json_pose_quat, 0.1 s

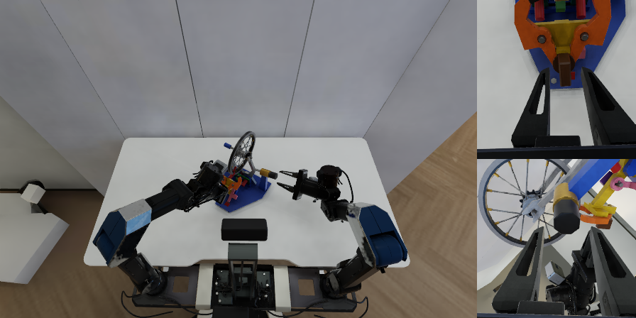R 323 -139 161, 50 81 -30, -70 18 -69, 41. L 284 85 157, 54 -33 -77, -54 -84 -2, 30. Camera -139 4 951, 57 2 -82, 2 -100 -1
{"right": {"position": [0.323, -0.139, 0.161], "rotation": [0.590, -0.636, 0.494, 0.065], "gripper": 0.041}, "left": {"position": [0.284, 0.085, 0.157], "rotation": [0.087, 0.902, -0.269, 0.326], "gripper": 0.030}}

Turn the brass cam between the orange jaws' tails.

{"right": {"gripper": 0.042}, "left": {"position": [0.281, 0.086, 0.149], "rotation": [0.084, 0.906, -0.273, 0.312], "gripper": 0.032}}
